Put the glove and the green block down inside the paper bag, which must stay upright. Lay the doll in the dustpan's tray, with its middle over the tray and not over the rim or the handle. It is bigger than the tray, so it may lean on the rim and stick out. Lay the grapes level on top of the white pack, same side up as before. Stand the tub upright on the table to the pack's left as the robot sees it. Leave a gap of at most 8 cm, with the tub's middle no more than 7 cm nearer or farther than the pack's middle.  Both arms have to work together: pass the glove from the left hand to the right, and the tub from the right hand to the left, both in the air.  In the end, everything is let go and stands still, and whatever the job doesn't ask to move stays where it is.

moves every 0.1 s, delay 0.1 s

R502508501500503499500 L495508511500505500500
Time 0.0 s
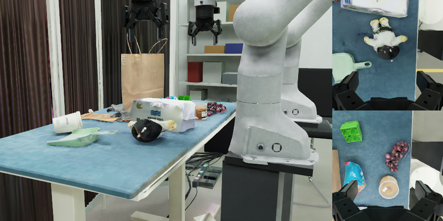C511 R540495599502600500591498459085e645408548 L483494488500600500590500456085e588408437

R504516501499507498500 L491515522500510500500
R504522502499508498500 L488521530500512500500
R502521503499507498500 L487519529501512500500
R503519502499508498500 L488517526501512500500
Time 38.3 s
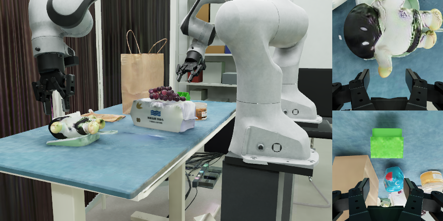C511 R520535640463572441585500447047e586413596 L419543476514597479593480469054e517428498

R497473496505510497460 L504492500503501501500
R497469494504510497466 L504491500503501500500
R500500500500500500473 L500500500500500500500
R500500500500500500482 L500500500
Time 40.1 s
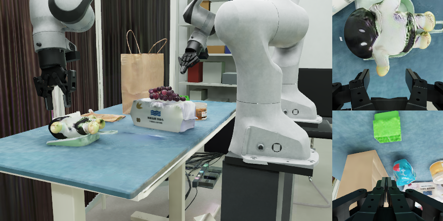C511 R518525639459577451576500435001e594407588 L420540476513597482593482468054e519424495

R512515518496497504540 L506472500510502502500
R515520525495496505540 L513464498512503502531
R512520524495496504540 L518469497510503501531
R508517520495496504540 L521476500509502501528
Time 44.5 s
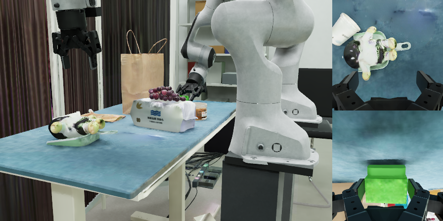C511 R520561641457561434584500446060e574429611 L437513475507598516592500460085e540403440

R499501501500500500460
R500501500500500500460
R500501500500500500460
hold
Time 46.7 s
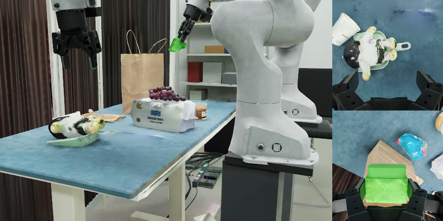C511 R512488622460591492519500402058e626402553 L437513475507598516592500460085e540403440

R480464480501515489490
R478469482500514490490
R476473484500513491490
R476481486499512492490
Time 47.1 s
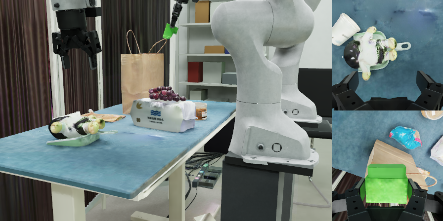C511 R503473614472596501497500400058e622402549 L437513475507598516592500460085e540403440

R476483486499511492490
R474487487499510493490
R473490488499510493490
R471498491498511492490
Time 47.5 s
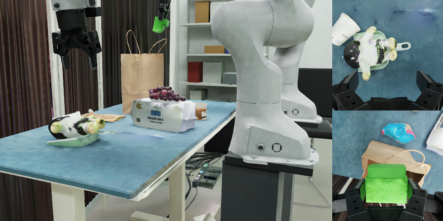C511 R492467607482598503481500402058e612401554 L437513475507598516592500460085e540403440

R469502493498511492490
R473508499498510493490
R480511502499508495490
R486511503499507496490
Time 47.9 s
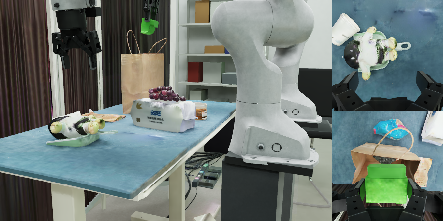C511 R480469605492600502466499406058e600402565 L437513475507598516592500460085e540403440

R493504501500504498490
R496504502500503497490
R498506503500503497490
R495508503499503497490
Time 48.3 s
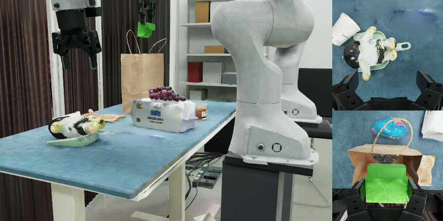C511 R477472606496600502460500408058e595403569 L437513475507598516592500460085e540403440

R495507503499503498490
R497504502
R498504501500502498490
R497505502500503498490
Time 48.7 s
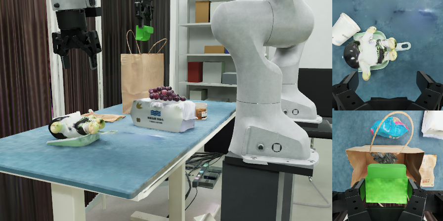C511 R475476607498600501457500410058e591404573 L437513475507598516592500460085e540403440

R497505503499502498490
R499502502
hold
R501498500
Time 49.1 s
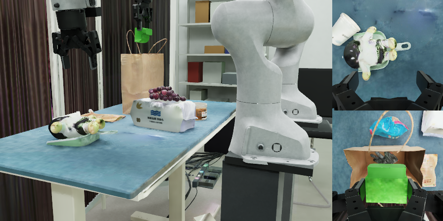C511 R474477608500600500455500411058e589405575 L437513475507598516592500460085e540403440

hold
hold
hold
hold
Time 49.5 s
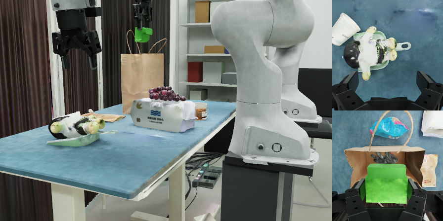C511 R474477608500600500455500411058e589405575 L437513475507598516592500460085e540403440

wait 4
R500513500
R499527501
R498536501
R498534501
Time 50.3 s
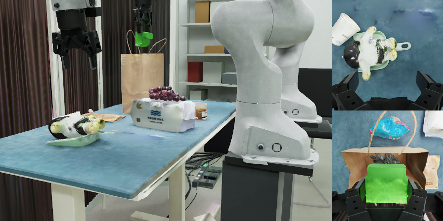C511 R474484608501600500455500411058e589406575 L437513475507598516592500460085e540403440

R500529501
R500530500
R499533500
R499533500
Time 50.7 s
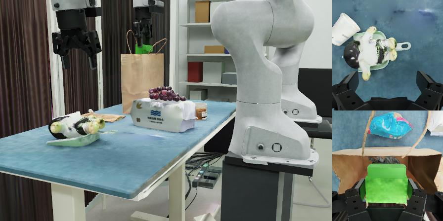C511 R474497608501600500455500411058e587407577 L437513475507598516592500460085e540403440

R499531501
R500530501
R499531500
R499532500
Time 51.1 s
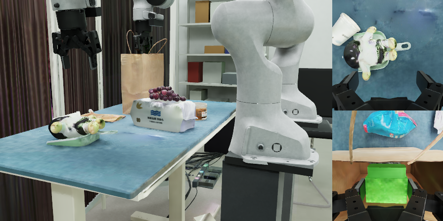C511 R474511608501600500455500411058e583408580 L437513475507598516592500460085e540403440

R499532500
R500531501
R500529501
R499525501
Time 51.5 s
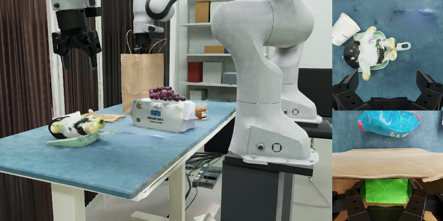C511 R474524608501600500455500411058e579411583 L437513475507598516592500460085e540403440

R499519500
R499514500
R500512500e494502496
R500511500e494502495
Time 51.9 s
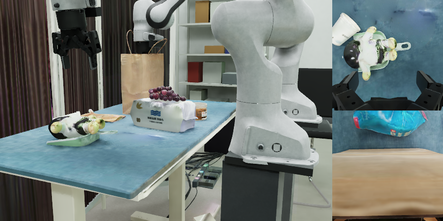C511 R474532608501600500455500411058e576413585 L437513475507598516592500460085e540403440

R499509499
R499507500
R500507502
R500508501
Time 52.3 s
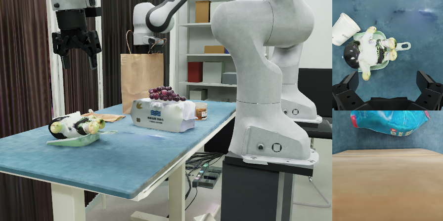C511 R474535608501600500455500411058e574414585 L437513475507598516592500460085e540403440

R500507500
R500504500500500501517
R500502500501500501517
R500500500500500500517e499499495
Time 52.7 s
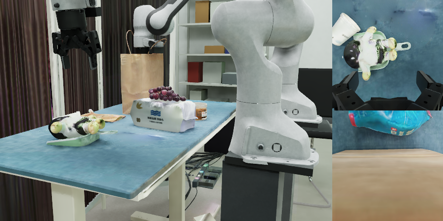C511 R474538608500600500455500411061e574415585 L437513475507598516592500460085e540403440

R500500500500500500511e499499495
hold
hold
hold
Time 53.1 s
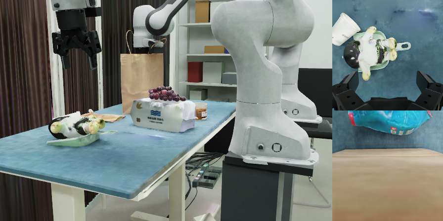C511 R473538608500600500455500411075e573415584 L437513475507598516592500460085e540403440

hold
hold
hold
hold
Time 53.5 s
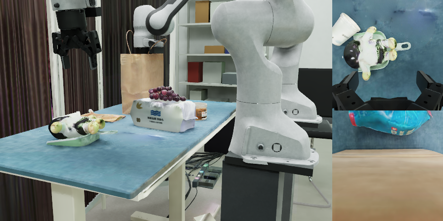C511 R474538608500600500455500411075e573415584 L437513475507598516592500460085e540403440

hold
hold
hold
R500488500
R500476500
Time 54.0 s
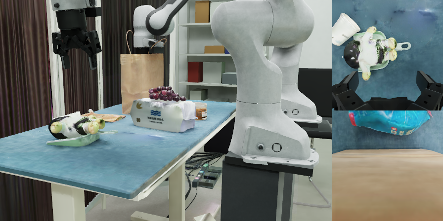C511 R473537608500600500455500411075e574414584 L437513475507598516592500460085e540403440

R501467500
R501467499
R501462499
R500453500
